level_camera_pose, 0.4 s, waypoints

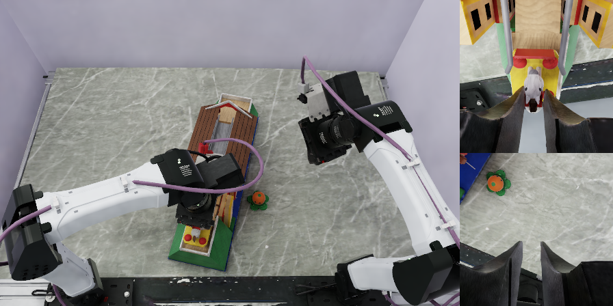R 213 732 446, -23 89 41, 89 2 45, 19. L -47 805 314, 6 96 26, 98 -1 -21, 19. Camera 974, 3 85 52, 100 -3 0
R553683362477589541589502545019 L488701329506596526598499479019

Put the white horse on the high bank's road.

R553683362477589541589502545020 L488703329506596526598499480000
